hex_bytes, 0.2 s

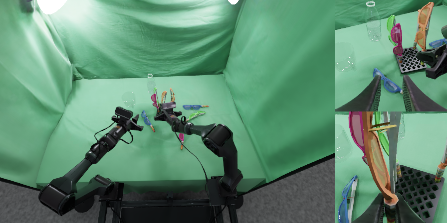R -37 924 579, -37 54 76, 93 18 32, 7. L -182 801 474, 34 47 82, 92 0 -38, 28. Camera 1026, -1 85 53, 100 2 0

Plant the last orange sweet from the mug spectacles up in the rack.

7E186786F7E17CA76DFFF8048057FF800800800B7B
